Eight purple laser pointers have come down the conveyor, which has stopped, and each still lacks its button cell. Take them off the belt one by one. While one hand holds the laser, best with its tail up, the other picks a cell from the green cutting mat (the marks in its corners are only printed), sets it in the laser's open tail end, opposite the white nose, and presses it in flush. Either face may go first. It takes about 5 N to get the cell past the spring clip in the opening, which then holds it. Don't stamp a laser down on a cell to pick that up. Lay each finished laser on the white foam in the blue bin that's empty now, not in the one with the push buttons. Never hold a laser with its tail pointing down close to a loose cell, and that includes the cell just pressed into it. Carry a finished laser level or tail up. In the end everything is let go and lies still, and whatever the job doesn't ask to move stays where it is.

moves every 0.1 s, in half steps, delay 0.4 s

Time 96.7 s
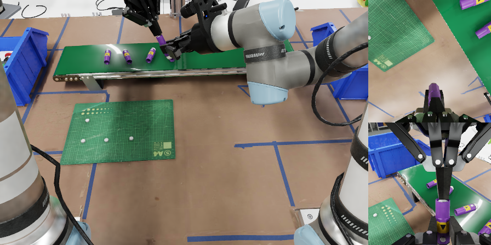C550 R484610406427550546553500585018 L482602407542586473554500584000

R688506535493490464490 L455474515
R712506537491488460490 L449488504505500506500
R727506538491486457490 L444500493508500510500
R734506538491484457490 L435516477510500514500
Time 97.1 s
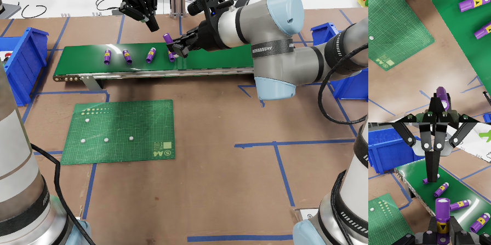C550 R491610407429553545552497585018 L479599409542586473554500584000

R738504538491484457490 L427532464512500518500
R741504538489482456490 L418546453514500522500
R741504538489482456490 L409554445516500523500
R742504536487482455490 L401560439516500526500
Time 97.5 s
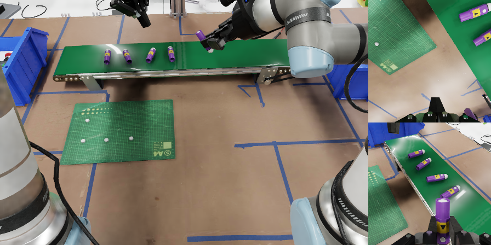C550 R515610413436566541547491588018 L474598409540588474554500584000

R742504536486480457490 L398564437518500527500
R742504536486480457490 L395566434518500527500
R744504537485480458490 L393568433518500530500
R743504539484478460490 L395570434518500530500
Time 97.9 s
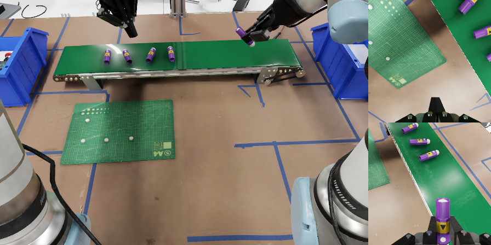C550 R543611418447578534539487591018 L465603404533592479554500584000

R743504539482478459490 L395570434518500530500
R743504539482478459490 L398576437518500527500
R744504537481478460490 L401582439516500526500
R744504537481478460490 L410592443516500523500
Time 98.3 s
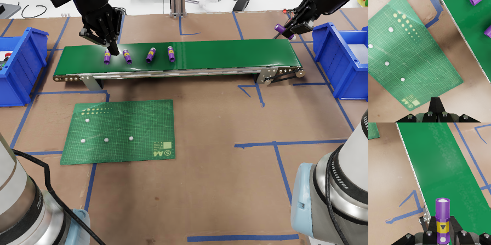C550 R572611423460588526529485595018 L452611396522596486554500584000

R744504537480478462490 L419600449514500522500
R741510538480478462490 L432602458512498518500
R738514538477478462490 L445604464510498514500
R713544533479480466490 L459596474508500510500
